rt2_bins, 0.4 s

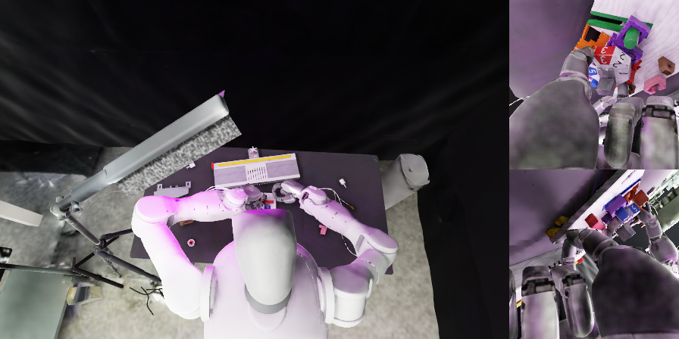R 430 -50 28, -14 66 -74, -98 -21 -1, 0, tips -36 -92 190, -39 -97 191, -26 -79 97, -5 -80 91, 14 -85 82. L 371 29 48, -19 -12 -97, 91 -38 -13, 54, tips -48 71 195, -48 138 196, -22 83 95, -3 85 90, 15 90 78. Camera 7 29 1301, 40 1 -91, 1 -100 -1

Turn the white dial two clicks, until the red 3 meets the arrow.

0 128 128 128 128 128 128 255 128 128 128 128 128 128 128 128 128 128 128 128 128 128 128 128 128 128 128 128 137 78 128 128 128 128 128 128 128 128 128 128 128 128 128 128 128
